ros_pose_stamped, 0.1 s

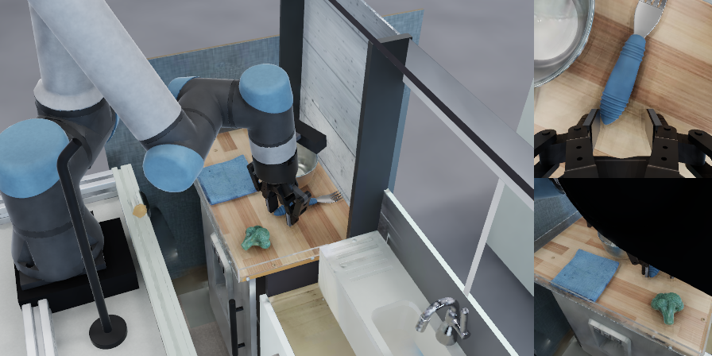R 390 -57 23, 13 6 -99, 40 -92 0, 41. Camera 80 -820 811, 26 71 -65, 94 -35 0
pose: {position: {x: 0.3900, y: -0.0575, z: 0.0233}, orientation: {x: -0.976, y: -0.206, z: -0.068, w: 0.014}}
gripper: {position: 0.0411}

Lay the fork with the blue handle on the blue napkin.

pose: {position: {x: 0.3917, y: -0.0613, z: 0.0240}, orientation: {x: -0.976, y: -0.206, z: -0.068, w: 0.015}}
